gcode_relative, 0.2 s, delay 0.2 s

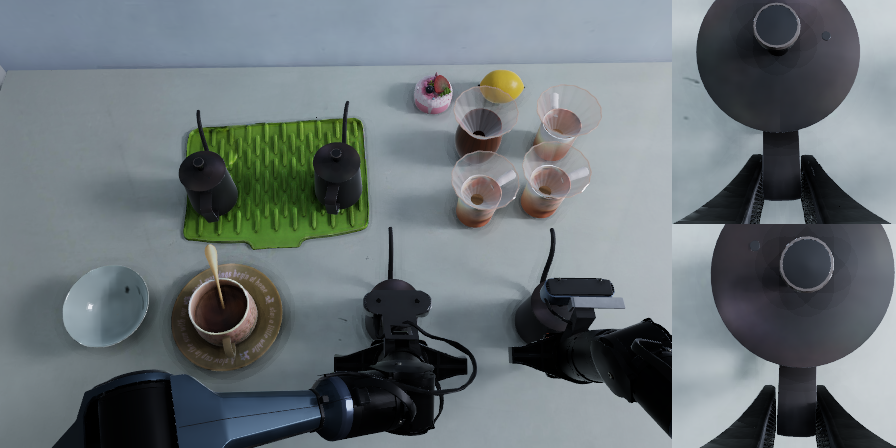R 203 -251 70, 25 0 -97, 2 -100 0, 20. L 197 -33 69, 42 2 -91, 2 -100 -1, 20. Camera -1 6 862, 44 6 -90, 5 -100 -4

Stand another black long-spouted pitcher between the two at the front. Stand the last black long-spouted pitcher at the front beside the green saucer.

T1 G91 G1 X-0.1 Y-0.1 Z1.9 A0.0 B-0.1 C0.0 S35.8
T2 G91 G1 X0.0 Y0.1 Z2.6 A0.0 B0.0 C0.0 S36.1
